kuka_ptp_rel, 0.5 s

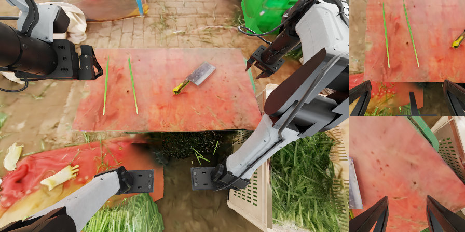R joints -24 122 116 -76 -2 21, 405 -353 144, 14 -2 -99, -70 -71 -8, 51. L joints 13 77 98 -83 7 12, 278 225 311, 47 -1 -88, -1 -100 0, 97. Camera 52 1 562, 37 -3 -93, -4 -100 2

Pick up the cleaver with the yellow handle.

R: PTP_REL {A1 -0.08, A2 -0.03, A3 -0.01, A4 -0.04, A5 0.07, A6 -0.31}
R: GRIP(51.7)
L: GRIP(98.1)
